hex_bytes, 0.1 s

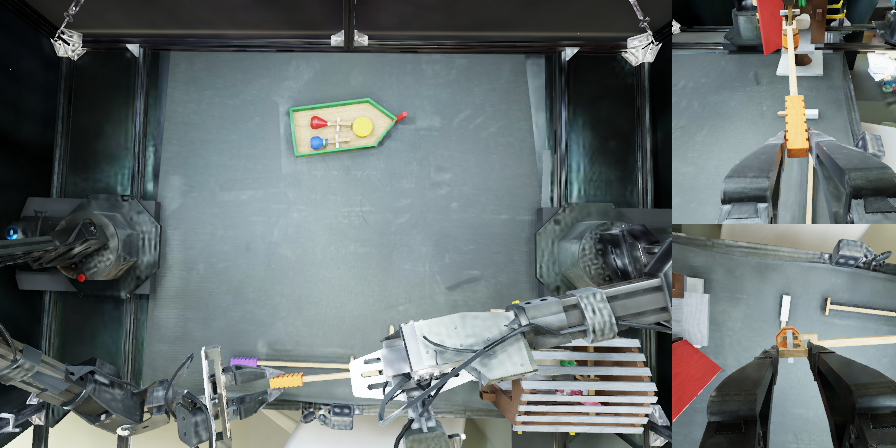R 86 635 -178, 6 91 -40, -99 1 -14, 20. L -108 695 -203, 97 23 13, 13 1 -99, 16. Camera 870, -2 100 7, 100 2 0

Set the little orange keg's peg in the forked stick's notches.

7F3803810800800800FFF800800800800800800FFF
